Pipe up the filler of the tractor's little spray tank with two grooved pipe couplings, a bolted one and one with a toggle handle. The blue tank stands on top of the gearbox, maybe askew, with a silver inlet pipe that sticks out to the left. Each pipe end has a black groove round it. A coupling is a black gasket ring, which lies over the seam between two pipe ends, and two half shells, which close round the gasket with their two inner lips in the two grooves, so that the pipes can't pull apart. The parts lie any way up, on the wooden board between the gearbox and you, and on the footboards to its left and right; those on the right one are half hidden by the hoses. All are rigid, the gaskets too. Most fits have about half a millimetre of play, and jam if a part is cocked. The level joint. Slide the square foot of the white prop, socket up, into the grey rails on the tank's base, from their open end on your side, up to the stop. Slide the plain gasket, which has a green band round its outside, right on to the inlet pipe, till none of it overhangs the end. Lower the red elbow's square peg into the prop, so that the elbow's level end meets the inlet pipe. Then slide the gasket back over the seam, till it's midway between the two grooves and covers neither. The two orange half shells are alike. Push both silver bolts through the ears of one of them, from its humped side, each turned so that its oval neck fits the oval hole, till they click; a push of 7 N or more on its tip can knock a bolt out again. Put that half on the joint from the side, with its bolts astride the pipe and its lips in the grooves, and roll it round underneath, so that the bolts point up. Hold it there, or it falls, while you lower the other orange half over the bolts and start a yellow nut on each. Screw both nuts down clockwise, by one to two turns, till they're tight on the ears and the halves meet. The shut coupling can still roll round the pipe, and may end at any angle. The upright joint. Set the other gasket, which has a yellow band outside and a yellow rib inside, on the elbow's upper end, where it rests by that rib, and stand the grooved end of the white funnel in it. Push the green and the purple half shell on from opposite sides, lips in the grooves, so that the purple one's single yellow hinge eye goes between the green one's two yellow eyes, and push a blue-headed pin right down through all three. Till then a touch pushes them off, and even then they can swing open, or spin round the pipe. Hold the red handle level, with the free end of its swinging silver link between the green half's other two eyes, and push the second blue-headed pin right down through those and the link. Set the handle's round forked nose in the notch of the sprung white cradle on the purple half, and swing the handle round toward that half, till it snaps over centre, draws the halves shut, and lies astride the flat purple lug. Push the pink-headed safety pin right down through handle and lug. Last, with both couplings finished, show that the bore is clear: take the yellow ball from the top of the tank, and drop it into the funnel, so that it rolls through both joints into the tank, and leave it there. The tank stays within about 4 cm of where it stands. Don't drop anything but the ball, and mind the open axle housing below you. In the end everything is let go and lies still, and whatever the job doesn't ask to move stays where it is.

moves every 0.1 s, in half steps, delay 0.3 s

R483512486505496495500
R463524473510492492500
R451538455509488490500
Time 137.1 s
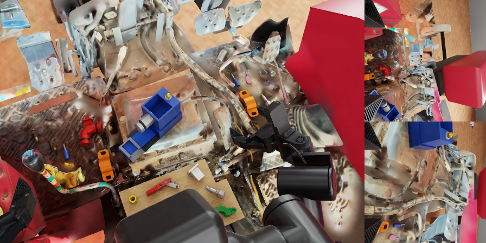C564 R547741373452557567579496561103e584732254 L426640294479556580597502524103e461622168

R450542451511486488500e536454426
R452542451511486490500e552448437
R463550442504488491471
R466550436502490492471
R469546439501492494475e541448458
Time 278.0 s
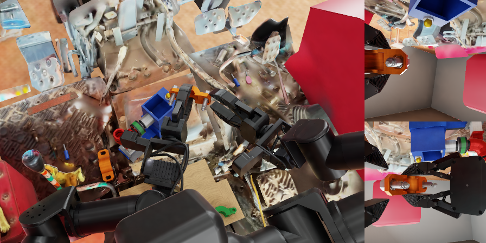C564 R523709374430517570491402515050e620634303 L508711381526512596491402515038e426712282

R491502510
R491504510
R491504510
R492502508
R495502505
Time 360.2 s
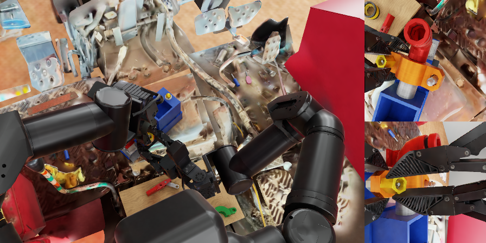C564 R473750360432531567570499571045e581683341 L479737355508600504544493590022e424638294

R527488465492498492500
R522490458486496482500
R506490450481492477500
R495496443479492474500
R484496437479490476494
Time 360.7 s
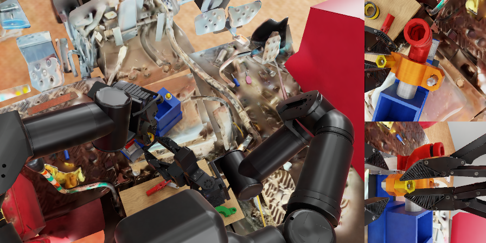C564 R480749352434539564569498572045e585679341 L479737355508600504544493590022e424638294

R480502431479490476494e463470518
R481496460489494487500
R481500460491494487494
R487516443485494478495
R481504450487492485500
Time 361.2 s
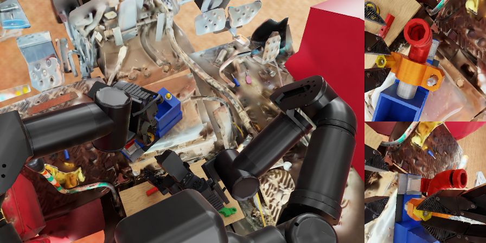C564 R478751337441563551564497577040e580670344 L479737355508600504544493590022e424638294

R481504452487492487500
R485514441482494479500
R485506451489494485500
R485504453489492487500
R491514444482494479500
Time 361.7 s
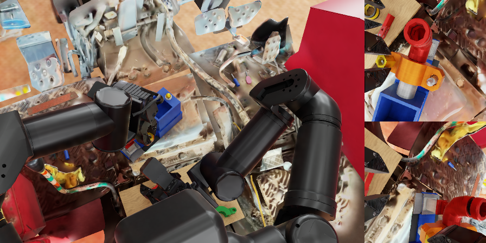C564 R477757323454581537560497580036e569667347 L479737355508600504544493590022e424638294

R485506459489494485500
R483502467490494489500
R490508465489496487500
R485504470490496489500
R488504474492498490500
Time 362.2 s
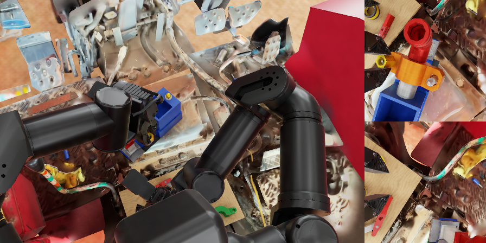C564 R476759311465590525555498583036e556665348 L479737355508600504544493590022e424638294

R491502486495500495500
R493502488495498495500
R495504486495498495500
R490500489497498497500
R495502488495500495500
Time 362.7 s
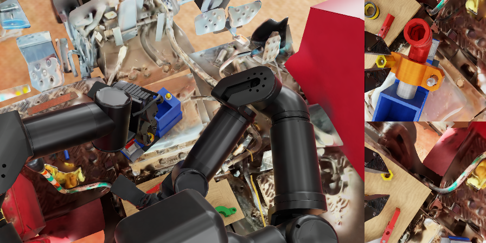C564 R474761305473595518553499585036e549664347 L479737355508600504544493590022e424638294

R492502490495500497500e494512499
R492502490497500497500e494516499
R496502491497500497500
R495500495
R496500501
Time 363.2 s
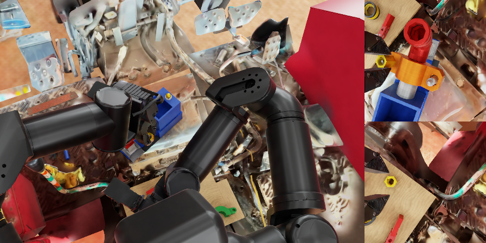C564 R473761302477596514552500585036e546665347 L479737355508600504544493590022e424638294

hold
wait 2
R496510501498506500500
R493522502498510500500
R493528502
R497526503
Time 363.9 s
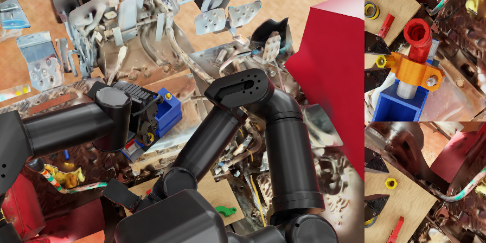C564 R472762301477596513553501585036e546666347 L479737355508600504544493590022e424638294

R497520503
R498516501
R498514501e504524499
R498514501e507526498
R498512501
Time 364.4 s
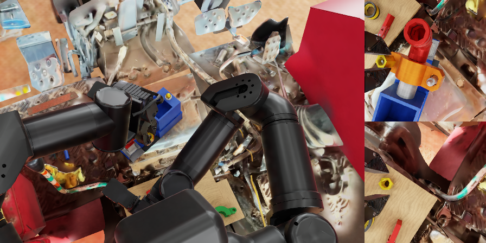C564 R471767302478597514555501583036e544670346 L479737355508600504544493590022e424638294

R497510503
R497510503
R500508500500500500465
R500504500500500500465
R500500500500500500475
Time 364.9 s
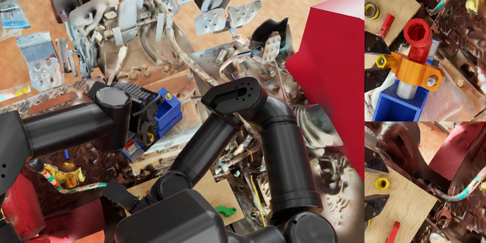C564 R470770302478597514555501583036e545673346 L479737355508600504544493590022e424638294

R500500500500500500480
R500500500500500500480
R500500500500500500480
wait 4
L500500500500500500514
L500500500500500500509
L500500500500500500507
hold
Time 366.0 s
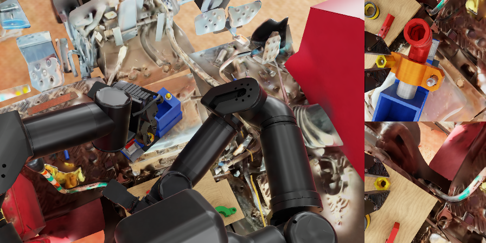C564 R470770302478597514555501583022e545674346 L479737355508600504544493590022e424638294

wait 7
R500482500
R500464500
R498456501501488502490
R499460504503480503490 Le491520504
R500474508503472503490 Le487524503
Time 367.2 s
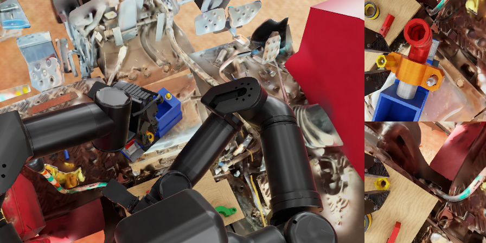C564 R471768302478597513556501583022e545671346 L479737355508600504544493590029e424638295

R500486510503464505490 L505504495
R503490521505464505490e524472504
R508490527507466506490e526472502
R508486527507464506490 L498488500
R511484530507464506490 L498476500e488510497
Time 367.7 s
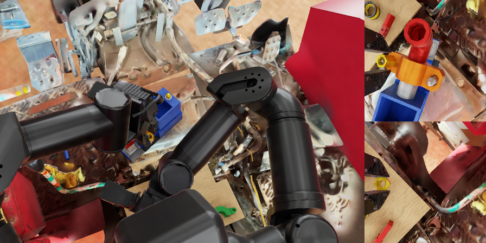C564 R471762303472596508530501595022e548663347 L480737355508600503544493590029e422640295

R514482534507464506490 L496466499500490498500e481504493
R518482535507464506490 L497466495501482494500
R519480540509466506490 L496470493504474493500
R521478540509466506490 L493470496504468491500
R526474545509464506490 L494472492505466489500
